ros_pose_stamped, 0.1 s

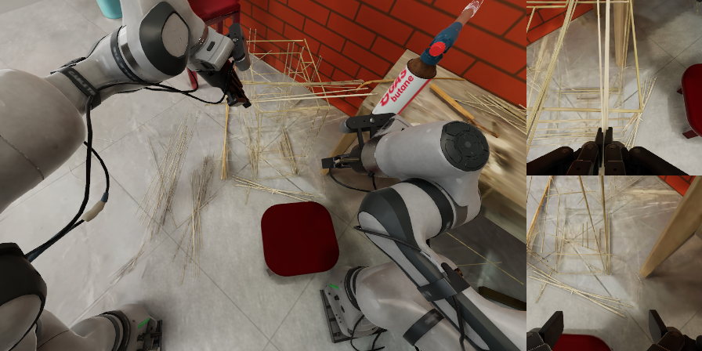R 342 -318 387, 46 -1 -89, 1 -100 2, 89. L 534 -66 446, 0 -54 -84, -100 1 0, 5. Camera 66 -3 919, 43 -14 -89, -16 -98 8
right_pose: {position: {x: 0.3422, y: -0.3181, z: 0.3870}, orientation: {x: 0.972, y: 0.007, z: 0.235, w: 0.009}}
right_gripper: {position: 0.0892}
left_pose: {position: {x: 0.5339, y: -0.0657, z: 0.4464}, orientation: {x: 0.675, y: -0.681, z: 0.199, w: 0.200}}
left_gripper: {position: 0.0054}

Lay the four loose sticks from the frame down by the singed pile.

left_pose: {position: {x: 0.5300, y: -0.0644, z: 0.4647}, orientation: {x: 0.676, y: -0.681, z: 0.198, w: 0.201}}
left_gripper: {position: 0.0000}
